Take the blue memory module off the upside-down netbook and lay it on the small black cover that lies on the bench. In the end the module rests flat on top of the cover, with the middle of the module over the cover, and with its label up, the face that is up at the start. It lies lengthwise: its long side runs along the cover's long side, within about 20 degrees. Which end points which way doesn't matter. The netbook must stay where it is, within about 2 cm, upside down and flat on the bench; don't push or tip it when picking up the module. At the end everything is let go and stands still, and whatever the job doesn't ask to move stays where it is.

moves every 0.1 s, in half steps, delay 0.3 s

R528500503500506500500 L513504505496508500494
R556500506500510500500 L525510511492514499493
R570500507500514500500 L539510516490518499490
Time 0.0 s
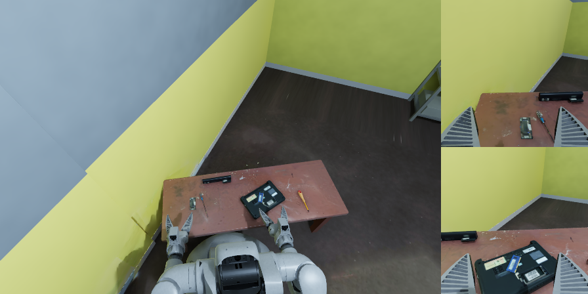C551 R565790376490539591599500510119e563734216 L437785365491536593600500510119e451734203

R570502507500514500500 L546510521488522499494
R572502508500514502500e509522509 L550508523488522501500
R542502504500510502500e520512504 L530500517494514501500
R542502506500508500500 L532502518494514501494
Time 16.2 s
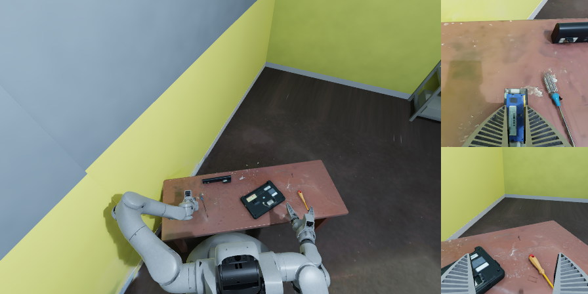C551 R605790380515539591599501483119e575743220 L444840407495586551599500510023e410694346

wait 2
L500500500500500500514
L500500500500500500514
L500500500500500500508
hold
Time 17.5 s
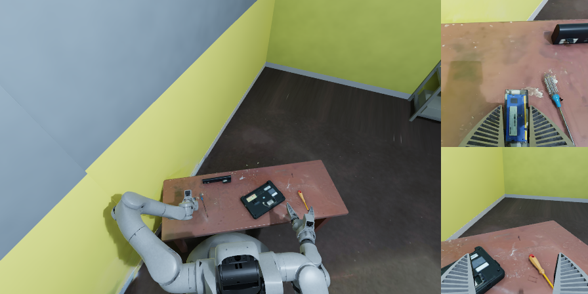C551 R605790380515539591599501483119e575743220 L444839407495586551600501510036e409693345

L498448498500500500517e473468471
L500454500500500498519
L502460502500500498512
L500480500500498500506
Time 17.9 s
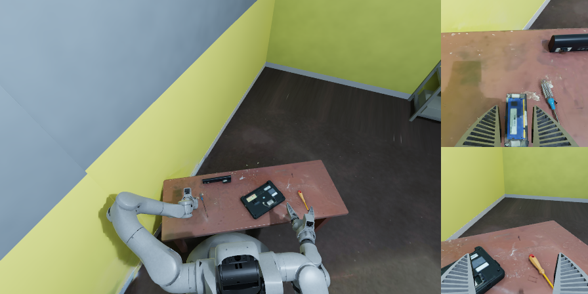C551 R605790380515539591599501483119e575743220 L444831407494586551599501510052e407688342

L498494496
L501502494
L500502496
hold
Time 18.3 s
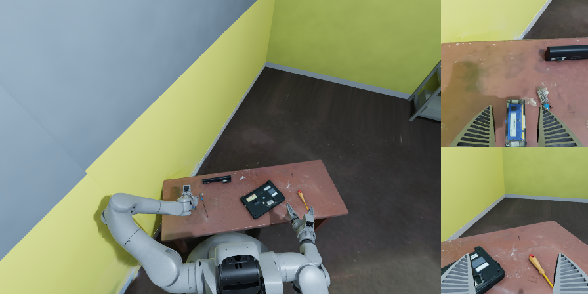C551 R605790380515539591599501483119e575743220 L444825408494585552600501510066e404684339

hold
hold
hold
hold
hold
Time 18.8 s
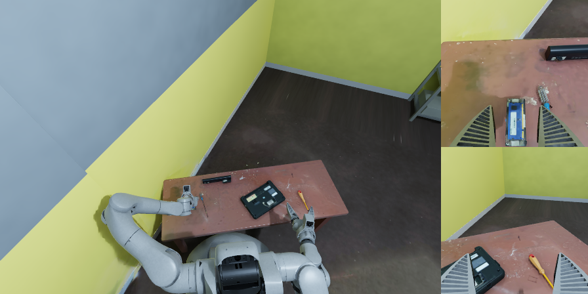C551 R605790380515539591599501483119e575743220 L444825407494586551599501510066e404684339

hold
hold
hold
hold
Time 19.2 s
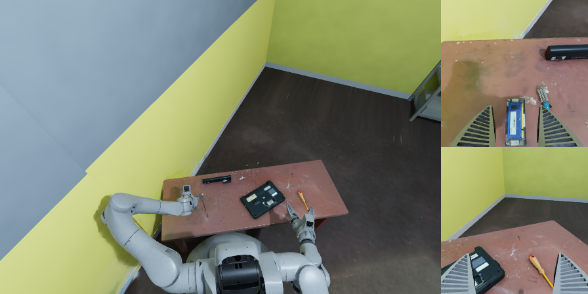C551 R605790380515539591599501483119e575743220 L444825407494586551599501510066e404684339

hold
hold
hold
hold
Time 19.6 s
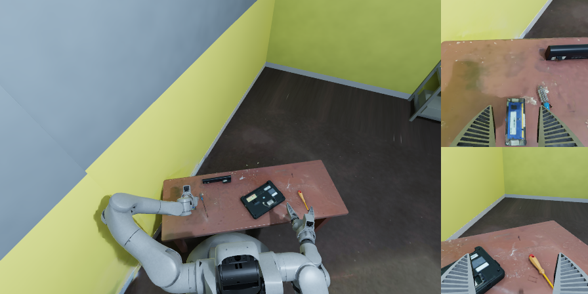C551 R605790380515539591599501483119e575743220 L444825407494586551599501510066e404683339

done
